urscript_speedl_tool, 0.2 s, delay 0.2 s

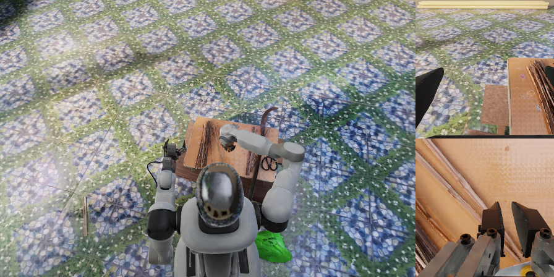R 103 1407 695, 5 99 11, 84 2 -54, 15. L -218 1270 705, 10 25 96, 99 1 -11, 98. Camera 1479, -2 87 49, 100 2 0

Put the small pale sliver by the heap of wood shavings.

speedl(in_tool([0.059, 0.134, 0.003, -0.03, -0.07, 0.33]), a=5) # right
rq_move(217) # right
speedl(in_tool([0.000, 0.000, 0.000, 0.00, 0.00, 0.00]), a=5) # left
rq_move(0) # left
